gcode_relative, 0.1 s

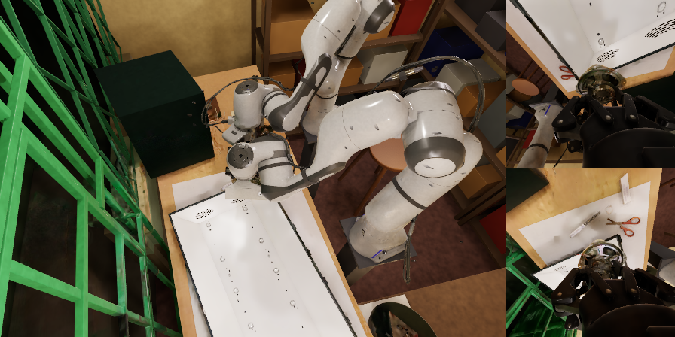R 413 -2 199, 5 20 -98, -97 25 0, 57. L 421 28 197, -11 -39 -91, 97 -26 0, 59. Camera 522 613 1147, -11 -54 -84, -98 21 0

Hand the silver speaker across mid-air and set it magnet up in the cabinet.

T1 G91 G1 X0.1 Y-0.2 Z0.4 A0.0 B0.0 C0.0 S16.8
T2 G91 G1 X0.0 Y0.0 Z0.0 A-0.2 B0.0 C0.0 S18.3
